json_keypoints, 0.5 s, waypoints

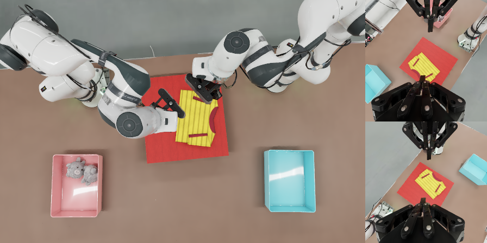R 213 -87 489, -16 25 -96, 81 59 2, 0. L 130 58 478, 19 -22 -96, -80 -60 -2, 0. Camera 336 -38 1519, -9 1 -100, 8 100 0
{"right": {"points": [231.7, -116.3, 603.7, 204.6, -92.7, 488.7, 220.9, -80.9, 489.1]}, "left": {"points": [107.7, 84.3, 593.3, 122.5, 52.3, 478.1, 138.5, 64.2, 478.6]}}

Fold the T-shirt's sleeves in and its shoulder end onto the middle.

{"right": {"points": [244.5, -89.5, 564.4, 205.6, -76.4, 449.2, 242.1, -46.7, 449.9]}, "left": {"points": [108.0, 83.2, 592.4, 111.9, 43.3, 476.9, 149.5, 71.1, 478.1]}}
